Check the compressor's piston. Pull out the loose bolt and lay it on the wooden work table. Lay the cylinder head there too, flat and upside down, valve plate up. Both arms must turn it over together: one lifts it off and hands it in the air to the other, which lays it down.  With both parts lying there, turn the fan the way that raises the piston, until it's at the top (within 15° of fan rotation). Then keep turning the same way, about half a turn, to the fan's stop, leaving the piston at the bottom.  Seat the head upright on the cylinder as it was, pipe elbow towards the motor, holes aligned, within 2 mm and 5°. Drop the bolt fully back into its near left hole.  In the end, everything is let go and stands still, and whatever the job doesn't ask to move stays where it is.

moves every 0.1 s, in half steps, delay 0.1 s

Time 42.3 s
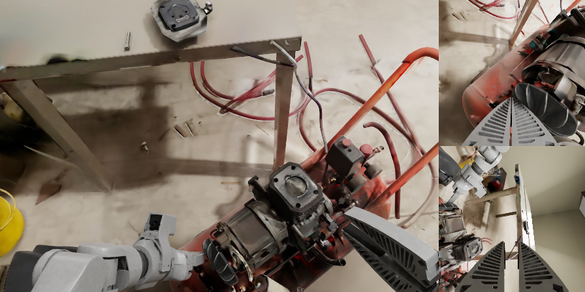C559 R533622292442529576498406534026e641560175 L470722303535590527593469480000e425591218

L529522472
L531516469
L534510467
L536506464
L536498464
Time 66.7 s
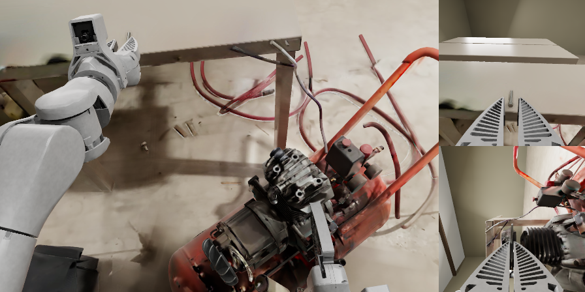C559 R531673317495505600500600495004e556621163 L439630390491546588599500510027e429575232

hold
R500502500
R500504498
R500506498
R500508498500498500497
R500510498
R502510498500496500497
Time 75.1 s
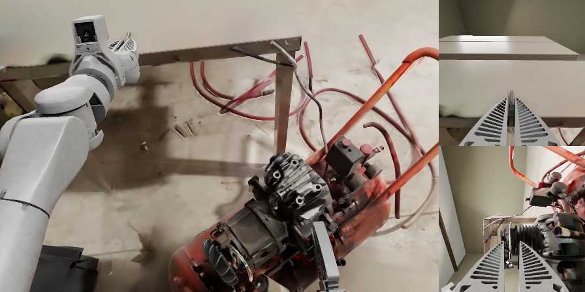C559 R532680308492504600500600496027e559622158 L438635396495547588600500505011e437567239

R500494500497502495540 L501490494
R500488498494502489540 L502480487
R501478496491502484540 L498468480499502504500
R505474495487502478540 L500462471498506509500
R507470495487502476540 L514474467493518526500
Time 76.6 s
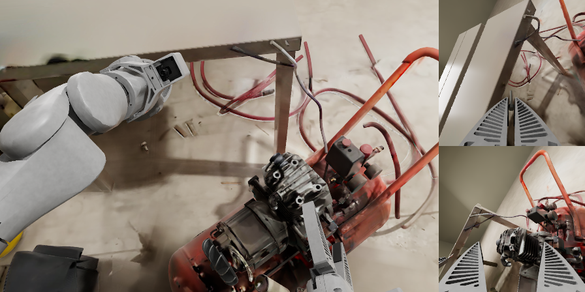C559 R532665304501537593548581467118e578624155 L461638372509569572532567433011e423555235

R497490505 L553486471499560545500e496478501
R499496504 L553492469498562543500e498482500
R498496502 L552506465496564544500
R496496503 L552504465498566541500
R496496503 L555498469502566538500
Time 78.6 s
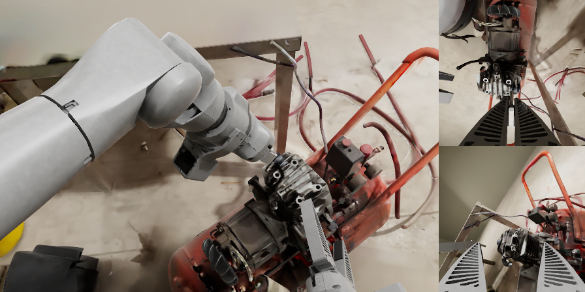C559 R532663305501538593550580467118e579624156 L510653334535591523441502581011e452535246

L513548493500508500500
L503544495
L501534496
L502518498
L500506498
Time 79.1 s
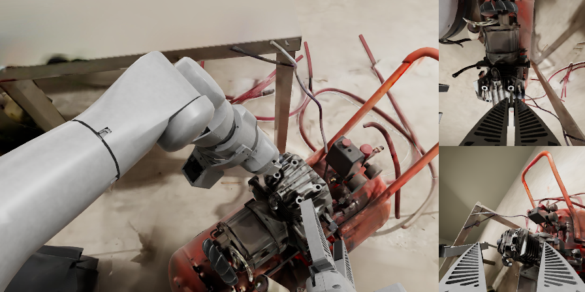C559 R532663305501538593550580467118e579624156 L512662333536591522446501584011e455540247

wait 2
L500502498
L502504500
L502508500
L502510500502502500500
L502506500
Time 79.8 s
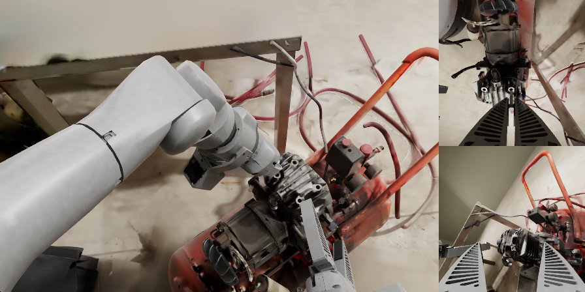C559 R532663305501538593550580467118e579624156 L513663333536591522446501584011e456541247

L500506500
L500508502
L500508502
L500506500
hold
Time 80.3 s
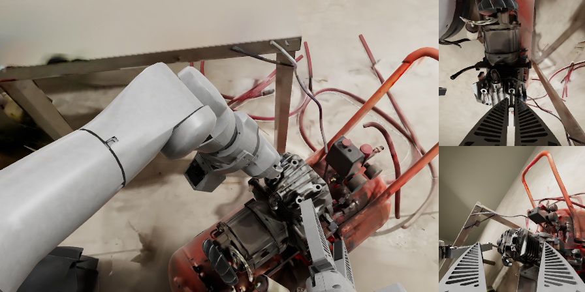C559 R532663305501538593550580467118e579624156 L513664333536591522446500584011e456542247

hold
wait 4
L500500502
L501500504
hold
L502502500
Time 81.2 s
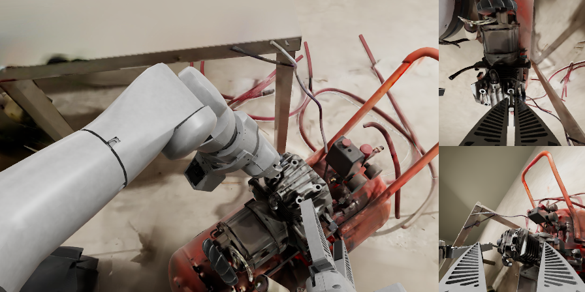C559 R532663305501538593550580467118e579624156 L513665333536591523446500584011e456542247

hold
L502502498
L500502500
L500504500
L500504500
L500504500
L500504500
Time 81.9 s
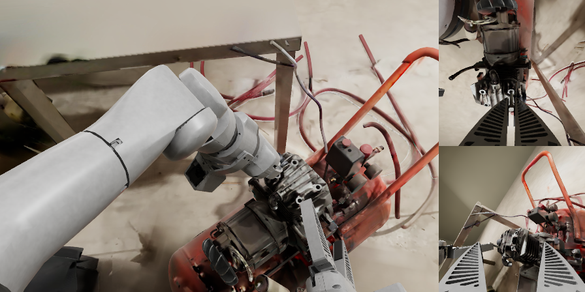C559 R532663305501538593550580467118e579624156 L513666333536591523446500584011e457543247

L500506500
L500506500
hold
hold
hold
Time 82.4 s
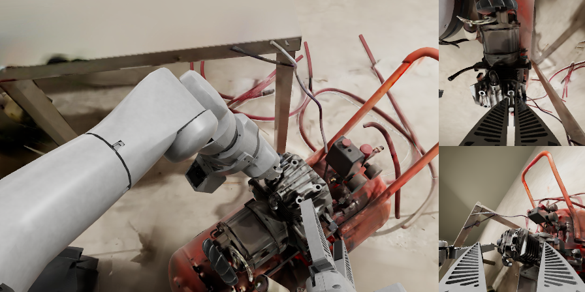C559 R532663305501538593550580467118e579624156 L513667333536591523446500584011e457544247

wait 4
L500502500
L500504500
L500506500
L500506500
L500506500
L502504500
L502504500
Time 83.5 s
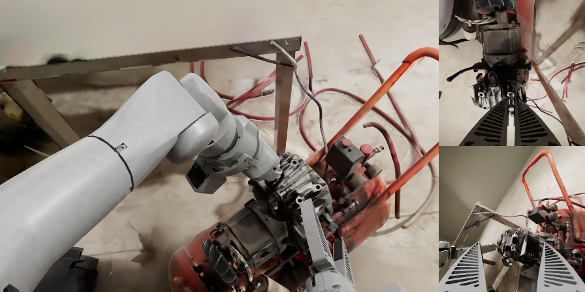C559 R532663305501538593550580467118e579624156 L513668333536591523446500584011e458544247

L500506500
L500506500
L500506500
L500504500
L500506500
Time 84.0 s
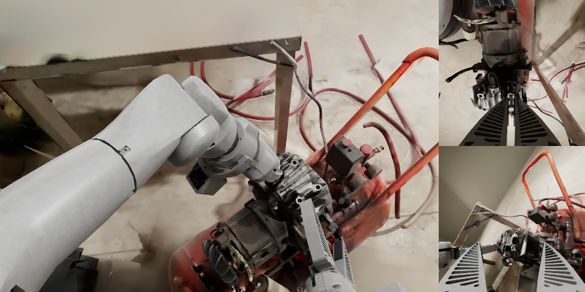C559 R532663305501538593550580467118e579624156 L513669333536591523446500584011e458545247

L500506502
L500506500
L502504500
L500504500
L500504500
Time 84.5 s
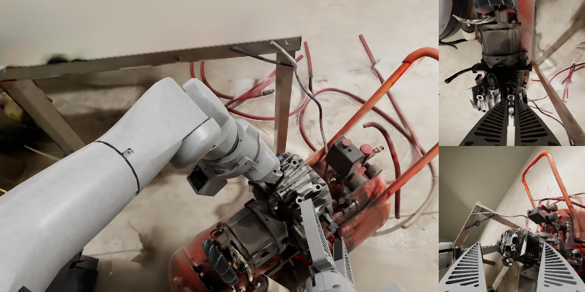C559 R532663305501538593550580467118e579624156 L513670334536591523446500584011e459546247

L500504500
L500504500
L500504500
L500504502
L500504502
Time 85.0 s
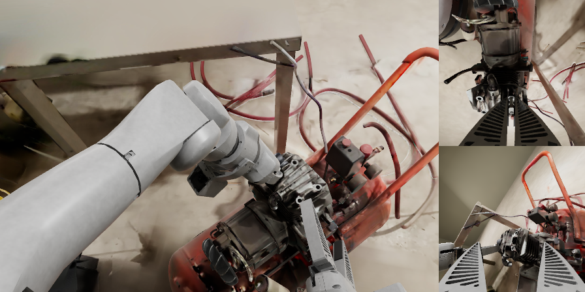C559 R532663305501538593550580467118e579624156 L513671333536591523446500584011e459547247

L500504500
L500504498
L500504500
L498504500
L500504500
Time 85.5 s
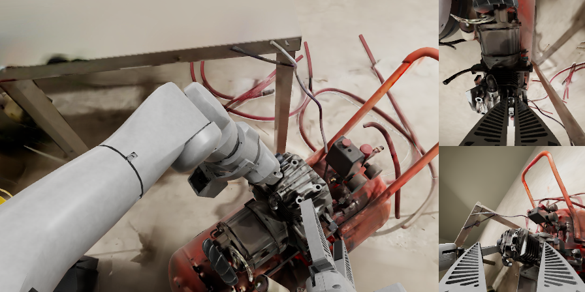C559 R532663305501538593550580467118e579624156 L513672334536590523446500584011e460547247

L500504500
L498504498
L498504498
L498504498
L498504498
L498504498
L498504498
L498504498
L498504498
L498504498
L498504498
L498504498
L498504498
L498504498
L498504498500500502514
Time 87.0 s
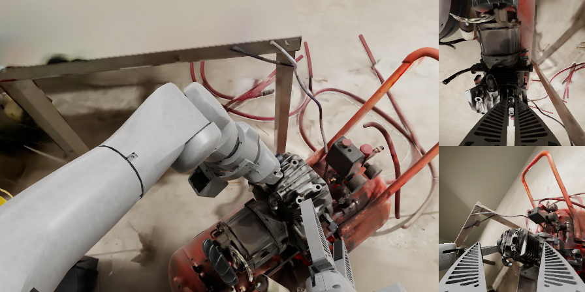C559 R532663305501538593550580467118e579624156 L513672334536590523447500585011e460547247

L498504498500500502507
hold
L501502496
hold
hold
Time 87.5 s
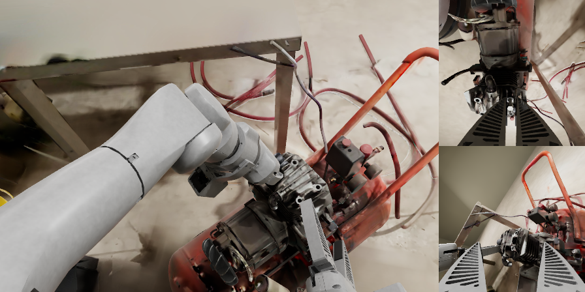C559 R532663305501538593550580467118e579624156 L513672334536590523447499585017e460547247

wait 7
L501502496
L501502496
L503500495
L503500493
L503500493500500498495
L503500495498500498495
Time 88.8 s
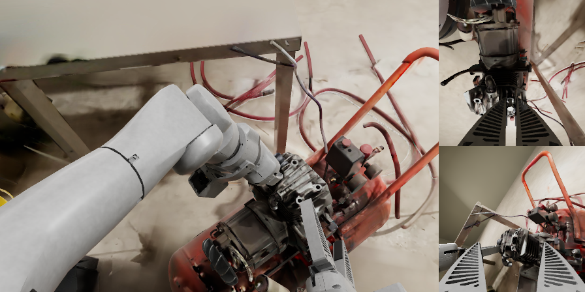C559 R532663305501538593550580467118e579624156 L513673334535591524447499585015e460547247

L502498498498498498495
L502498500500500500495
L502498500500500500495
L502498500500500500495
L500498500500500500506
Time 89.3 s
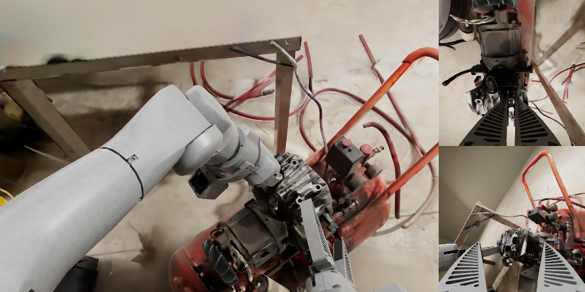C559 R532663305501538593550580467118e579624156 L513673333535591523447500585011e459547247

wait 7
L500498502
hold
hold
hold
hold
hold
L498500502
hold
hold
